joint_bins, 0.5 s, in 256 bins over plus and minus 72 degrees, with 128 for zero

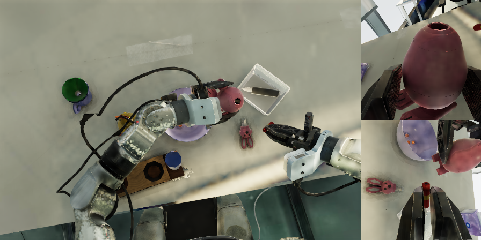R joints -34 -112 59 -7 21 -50 8, 242 -188 142, 51 69 -51, 68 4 73, 7. L joints -63 25 -45 15 -25 6 -36, 319 -119 146, 17 -95 -26, -92 -6 -38, 54. Camera 146 16 822, 21 -3 -98, -16 -99 0

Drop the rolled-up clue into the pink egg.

130 139 132 134 160 111 139 0 128 128 128 129 128 127 128 41
